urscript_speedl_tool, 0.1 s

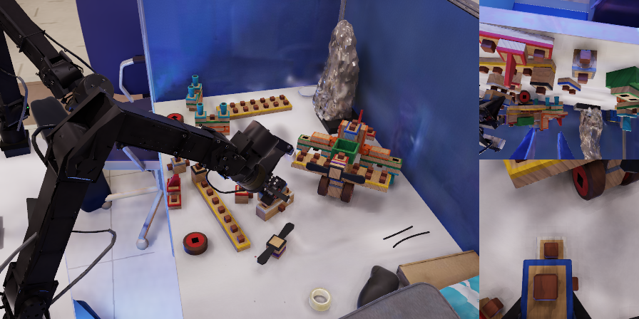R 74 678 731, 46 78 43, 68 0 -73, 31. L -212 621 828, 72 69 9, -25 13 96, 20. Camera 740, 0 63 78, 100 0 0

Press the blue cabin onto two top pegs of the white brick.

speedl(in_tool([0.004, -0.002, -0.005, 0.00, 0.00, 0.00]), a=5) # right
rq_move(255) # right
speedl(in_tool([0.000, 0.000, 0.000, 0.00, 0.00, 0.00]), a=5) # left
rq_move(196) # left
